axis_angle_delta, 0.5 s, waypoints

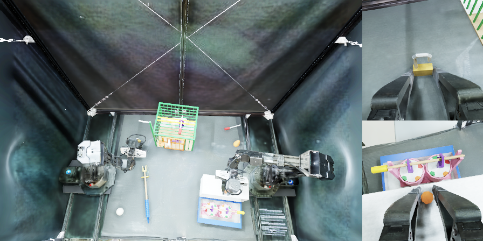R -97 -228 182, -67 17 -72, 24 97 1, 15. L 218 261 12, 86 -13 -50, -16 -99 -1, 28. Camera -216 10 1234, 44 -1 -90, 1 -100 2

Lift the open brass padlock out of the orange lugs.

right position: 0.0 0.0 0.0; rotation: -0.54 -0.04 -0.84 0.1; gripper: 1.0
left position: 0.2 0.3 -0.2; rotation: 0.52 -0.22 0.83 0.9; gripper: 0.0
